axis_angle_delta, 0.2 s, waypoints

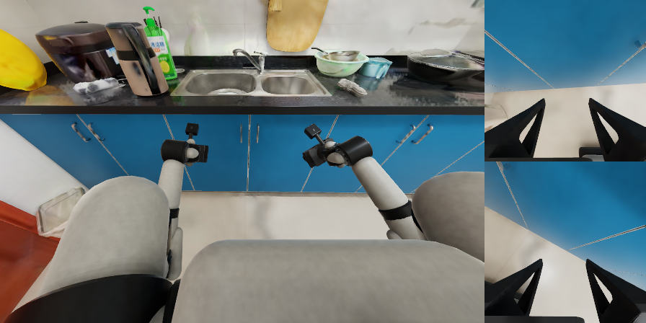R 542 -233 -141, 69 5 -72, 39 -86 32, 73. L 557 262 -149, 72 4 -69, -4 -99 -11, 73. Base. Camera 65 58 304, 70 1 -72, 0 -100 -1

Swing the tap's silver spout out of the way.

right position: -0.9 1.4 4.2; rotation: -0.29 0.22 0.93 6.5; gripper: 6.7
left position: -0.4 -0.6 4.3; rotation: -0.98 0.03 -0.20 1.5; gripper: 6.8
base: 0.0 0.0 0.0
